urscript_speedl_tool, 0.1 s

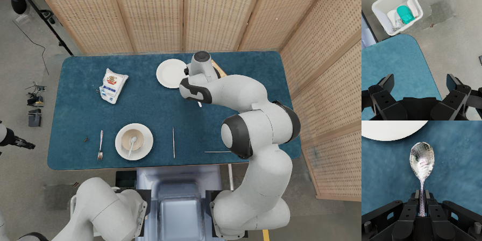R 98 1049 521, 0 100 -3, 93 1 36, 7. L -698 915 198, 0 100 -1, -94 0 33, 85. Camera 1107, 1 95 32, 100 -1 0

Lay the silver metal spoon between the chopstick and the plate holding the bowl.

speedl(in_tool([-0.087, -0.114, 0.004, -0.03, 0.01, 0.10]), a=5) # right
rq_move(255) # right
speedl(in_tool([0.000, 0.000, 0.000, 0.00, 0.00, 0.00]), a=5) # left
rq_move(0) # left
